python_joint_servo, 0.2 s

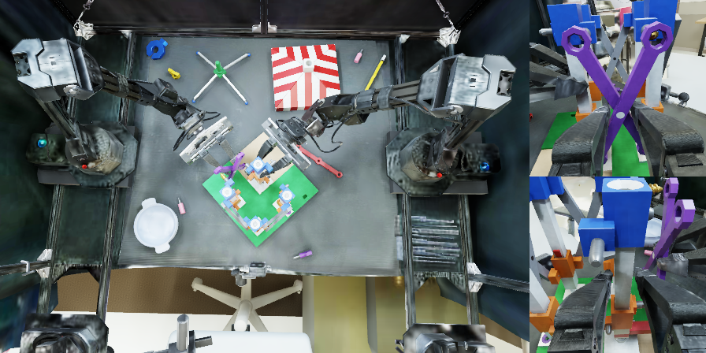R joints -16 13 37 -70 -61 36, -64 -1 166, -67 72 -18, 73 68 0, 20. L joints 22 17 48 71 -82 -22, -58 70 155, -74 -67 1, -67 74 -2, 19. Camera -218 -22 935, 18 1 -98, 3 -100 0
right.servo_j([-0.272, 0.229, 0.639, -1.215, -1.072, 0.632])
right.gripper.move(0.020)
left.servo_j([0.388, 0.295, 0.833, 1.236, -1.429, -0.383])
left.gripper.move(0.019)

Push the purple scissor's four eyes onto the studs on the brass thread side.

right.servo_j([-0.271, 0.228, 0.644, -1.216, -1.072, 0.636])
right.gripper.move(0.019)
left.servo_j([0.382, 0.290, 0.829, 1.239, -1.419, -0.387])
left.gripper.move(0.000)
